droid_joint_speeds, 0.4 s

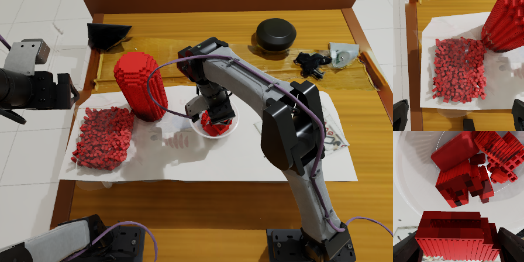R joints 37 134 121 -85 14 -66, 360 -54 97, 3 -28 -96, 97 24 -4, 64. L joints 14 75 91 -78 6 11, 277 326 308, 47 1 -88, 2 -100 0, 90. Camera -1 0 700, 44 4 -89, 2 -100 -4

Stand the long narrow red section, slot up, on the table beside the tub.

[-0.01, 0.00, 0.00, 0.00, 0.00, -0.01, 0.36, 0.00, 0.00, 0.00, 0.00, 0.00, 0.00, 0.00]
